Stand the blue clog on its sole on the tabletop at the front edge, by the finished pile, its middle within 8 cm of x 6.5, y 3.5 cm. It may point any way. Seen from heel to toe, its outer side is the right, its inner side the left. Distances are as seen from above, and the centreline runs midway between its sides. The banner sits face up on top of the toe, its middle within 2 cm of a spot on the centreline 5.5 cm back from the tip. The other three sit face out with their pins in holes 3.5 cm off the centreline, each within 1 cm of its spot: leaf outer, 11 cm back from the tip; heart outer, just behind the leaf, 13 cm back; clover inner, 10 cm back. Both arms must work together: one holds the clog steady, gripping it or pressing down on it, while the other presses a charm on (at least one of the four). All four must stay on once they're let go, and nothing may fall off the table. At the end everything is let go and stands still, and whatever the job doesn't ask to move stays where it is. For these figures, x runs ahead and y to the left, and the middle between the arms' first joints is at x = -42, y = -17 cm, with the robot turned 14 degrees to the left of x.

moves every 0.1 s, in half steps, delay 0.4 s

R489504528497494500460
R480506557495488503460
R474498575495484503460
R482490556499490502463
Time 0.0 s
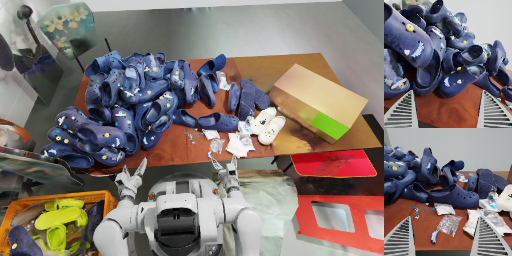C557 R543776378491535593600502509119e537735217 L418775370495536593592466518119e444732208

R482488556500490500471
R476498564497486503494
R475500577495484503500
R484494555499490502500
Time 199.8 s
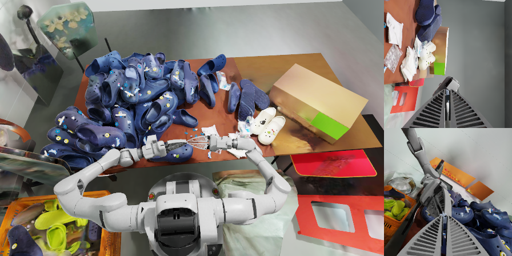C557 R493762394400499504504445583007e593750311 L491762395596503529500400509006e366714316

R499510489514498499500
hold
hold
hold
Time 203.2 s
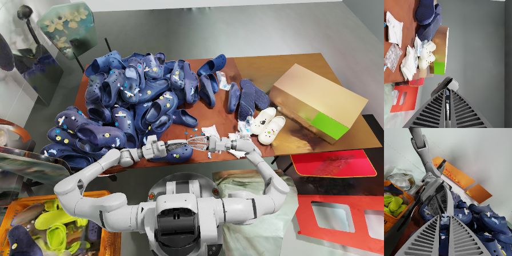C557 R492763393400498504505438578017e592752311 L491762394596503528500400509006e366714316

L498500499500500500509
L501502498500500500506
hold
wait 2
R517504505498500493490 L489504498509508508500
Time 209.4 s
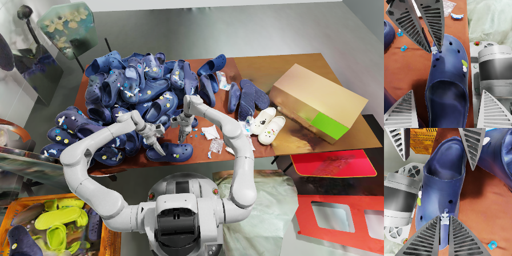C557 R479801416476594478471515595016e547710366 L454796405537593502510498400119e378688338

R509502502
R507502504
R507502504
R509502502
R509502502
R509502502
R509502502
R509502502 L502522501
R509502502 L503540503500502500500
R507502504 L502534504
R507502504 L502528507
R506500502 L501528508
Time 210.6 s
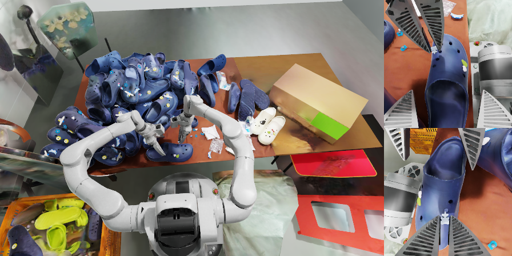C557 R479801416476594478472515595016e547710366 L454797404537593501509498400119e378689338

R506500502 L500528506
R506500502 L502522507
R506500502 L501516508
R506500502 L499514507
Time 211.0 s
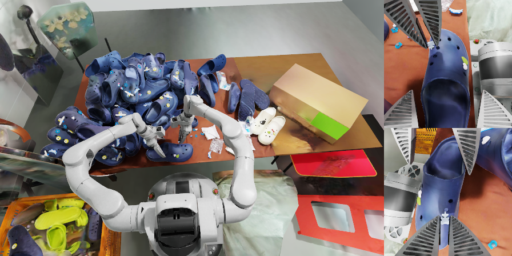C557 R479801416476594478472515595016e547710366 L454804404537593501508497400119e379691340

R506500502 L499512507
R505500504 L501512508
R505500504 L501512508
R505500504 L502512507
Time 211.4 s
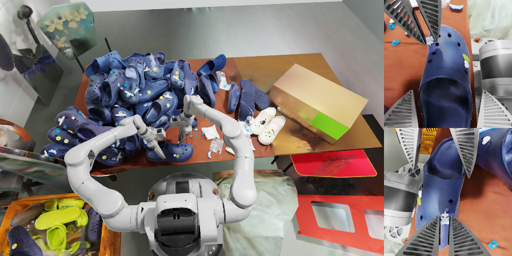C557 R479801416476594478471515595016e547710366 L455807404537593500508497400119e379693340

R505500504 L500510506
R503500503 L499506507501500498494
R504500501 L499502507501500498494
L499502507503498500488
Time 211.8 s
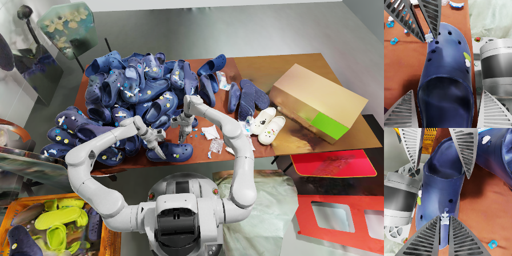C557 R480801416476594478472515595016e547710366 L455809404537593500508497400119e380694340

L500500503502498501488
R503500503 L500500503500498500488
L500500503500500500488
L500500503500500500494
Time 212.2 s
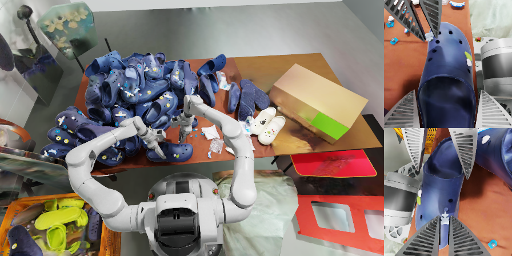C557 R480801416476594478472515595016e547710366 L455810405538593501508498400109e380695340

L500500503500500500494
L500500503500500500494
L500500503500500500504
hold
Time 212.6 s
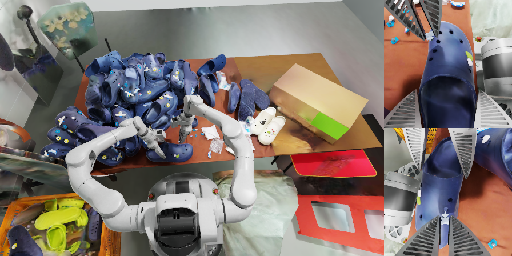C557 R480801416476595478472515595016e547710366 L454810405538593501508498400106e380695340

hold
hold
R497502500
R496506499
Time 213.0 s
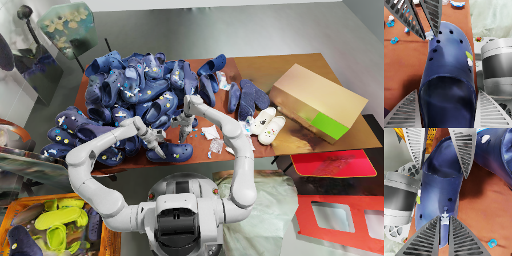C557 R480801417476595478472515595016e547710366 L454810405538593501508497400106e380695340

R491510498
R494510498
R495512496e495486503
R494514498e495482503
R485500505
R486498501
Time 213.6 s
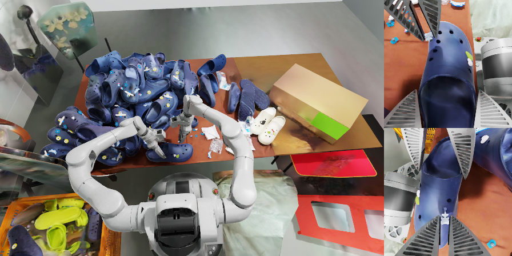C557 R479802417476595478472515595016e546710366 L454810405538593501508497400106e380695341

R491504495
R492508493
R492512493
R494510492e496490502
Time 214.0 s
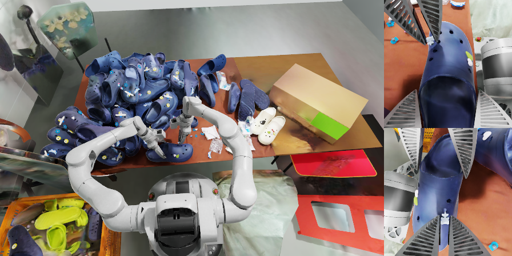C557 R479804417477595478472515595016e545708366 L454810405538593501508497400106e380695341

R494508492e499488502
R492492503
R493494502
R496498499
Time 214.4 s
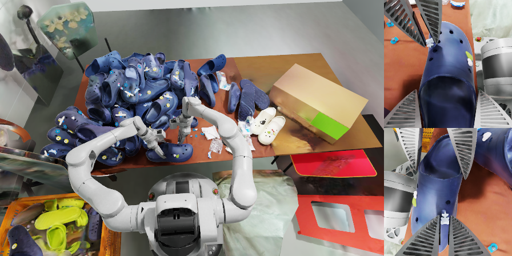C557 R478806416477595478472515595016e545708366 L454810405538593501508497400106e380695341

R494500498
R495500496
R495500496
R495500496
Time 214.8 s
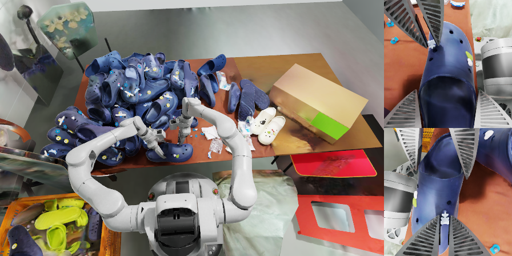C557 R478806416477595478472515595016e544707366 L454810405538593501508497400106e380695341

R494500498
R494500498
R497500497
hold
R495500496
R491500495
R491500495
R491502495
R493502496
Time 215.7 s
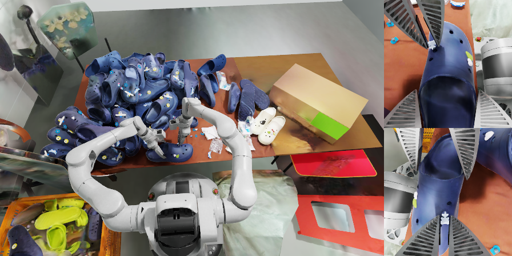C557 R478806416477595478472515595016e544707366 L454810405538593501508497400106e380695341

R494502495e496486502
R495502496e496486502
R496496502
R494496500
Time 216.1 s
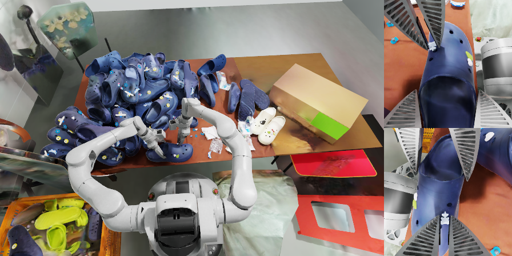C557 R477806416477595478472515595016e544707367 L454810405538593501508497400106e380695341

R496498499
R496500499
R496500499
R496500499
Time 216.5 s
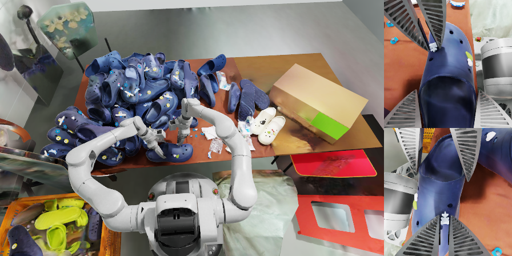C557 R477806415477595478472515595016e544705367 L454810405538593501508497400106e380695341

R497500497
R497500497
R497500497
R497500497
R497500497
R497500497
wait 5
R498502499
hold
R498504499
R500504497
R498506496
R498506496e496490502
R500506497e494488500
R500500500500500500490
hold
hold
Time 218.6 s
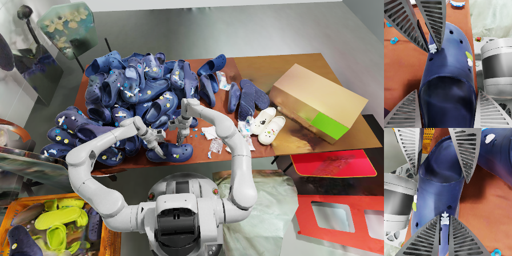C557 R476807415476594478473515595016e544705367 L454810405538593501508497400106e380695341

hold
hold
hold
R503500500
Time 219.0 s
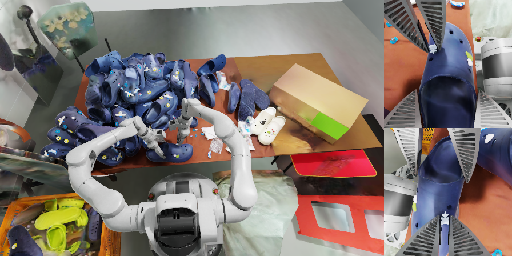C557 R476806415475594478472515595016e544703367 L454810405538593501508497400106e380695341

hold
hold
R503502500
R506502500
R503502500
R503502500e499490502
Re499490502
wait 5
R503500500
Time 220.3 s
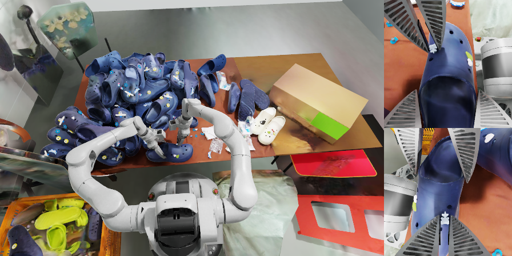C557 R476806415475594478473515595016e544702367 L454810405538593501508497400106e380695341

R504498501
hold
hold
hold
hold
hold
hold
R502502501
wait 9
R501504498
hold
R498504499
hold
hold
R500502500
R498504499
R500504497
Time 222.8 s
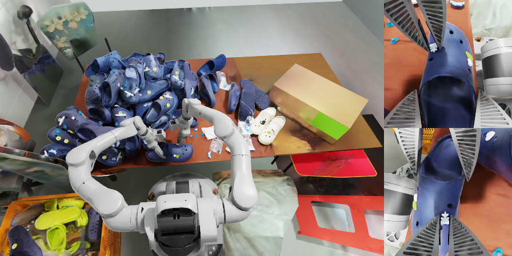C557 R477807415476594478473515595016e544702367 L454810405538593501508497400106e380695341

R500504497
R500504497e496490502
R500504497e496488502
R500500500
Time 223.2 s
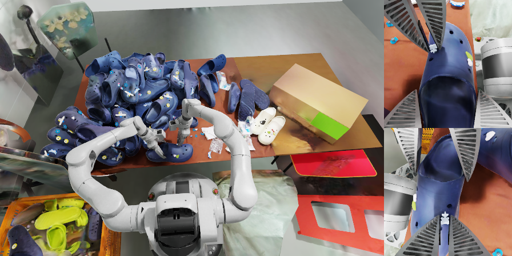C557 R477807415476595478472515595016e544702367 L454810405538593501508497400106e380695341

hold
hold
hold
hold
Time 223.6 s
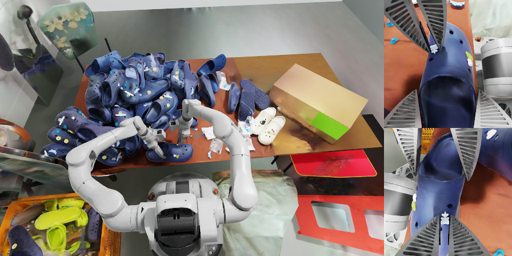C557 R477808415476594478472515595016e544701367 L454810405538593501508497400106e380695341

R500500500
R500500500500500500514
R500500500500500500509
R500500500500500500507
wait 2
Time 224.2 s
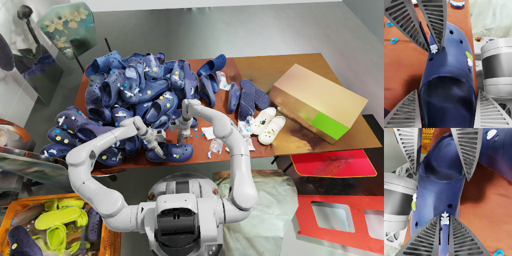C557 R477808415476595478472515595017e543701367 L454810405538593501508497400106e380695341

hold
R516466506500502500500
R535436515501504498500
R556438512505510494540
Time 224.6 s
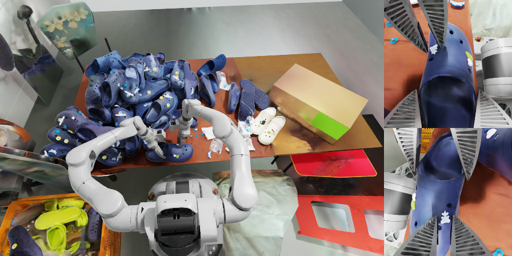C557 R477808415476595479472515595025e545699367 L454810405538593501508497400106e380695341

R566460497507514492540
R563474489505512491529
R563480489505512491509
R566486486507514492500
R563488486507514492500
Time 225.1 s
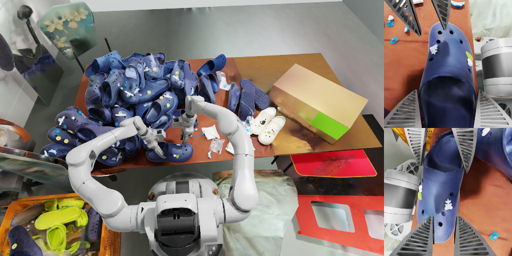C557 R487800415479596482477514596061e551691367 L454810405538593501508497400106e380695341

R563492483507514492500
R566500483508514491500
R563502483505512491500
R560506483505512491500e544496483
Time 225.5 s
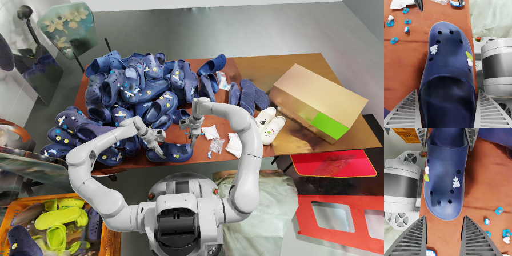C557 R500799412484598487486511598069e562682364 L454810405538593501508497400106e380695341

R563514483507514492500e546504481
R557516484507512492500
R558522482505512491500
R556524482505512491500
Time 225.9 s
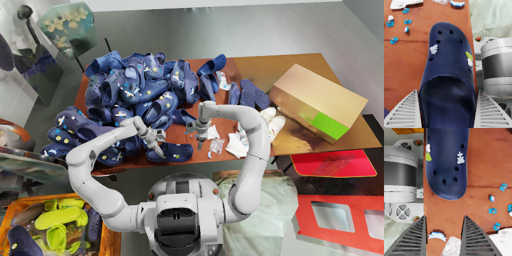C557 R513800409490599492495507600069e570678361 L454810405538593501508497400106e380695341

R550526483504512493500
R529514488503508497500
R515520492e515520495
R508528494
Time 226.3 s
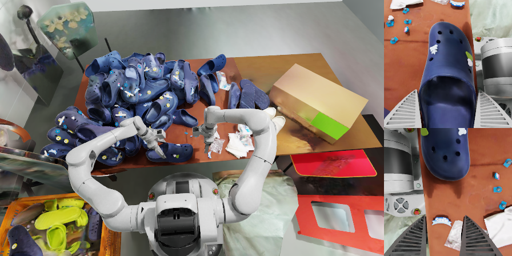C557 R524806406495600497503503600069e576679358 L454810405538593501508497400106e380695341

R504530495501502498500
R503522497
R500516497
R497514495
